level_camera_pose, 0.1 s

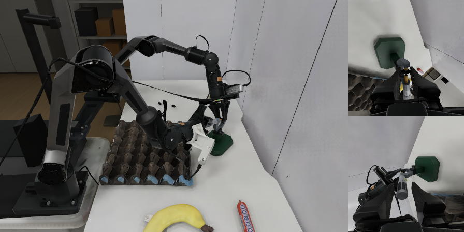R 115 452 615, 64 32 70, -28 94 -17, 42. L 186 482 705, 19 82 -54, 75 -48 -47, 21. Camera 598, 0 56 83, 100 0 0
R529613404564532570472594483042 L546620426519582446575452453021

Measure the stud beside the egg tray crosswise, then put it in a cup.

R528613404565531570515585449042 L546620426519582446575452453010
